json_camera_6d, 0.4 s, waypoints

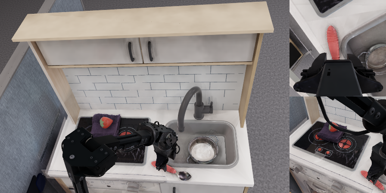R 71 198 890, 15 64 75, 57 -68 46, 42. Camera 918, -13 -65 -75
{"arm": {"position": [0.071, 0.198, 0.890], "rotation": [-0.805, -0.364, 0.469, 0.575, -0.676, 0.461], "gripper": 0.042}}

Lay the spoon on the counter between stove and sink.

{"arm": {"position": [0.059, 0.206, 0.894], "rotation": [-0.865, -0.288, 0.411, 0.481, -0.713, 0.511], "gripper": 0.042}}
